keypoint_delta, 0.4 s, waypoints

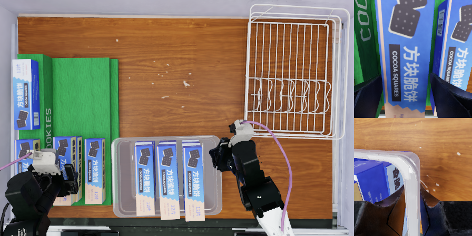R 121 865 -118, -37 82 44, 91 40 2, 17. L -348 853 -186, 0 87 49, 100 0 1, 68. Camera 971, 0 100 -2, 100 0 0

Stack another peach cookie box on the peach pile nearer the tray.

R500500500515507500485493500 L520438499502501500493500497
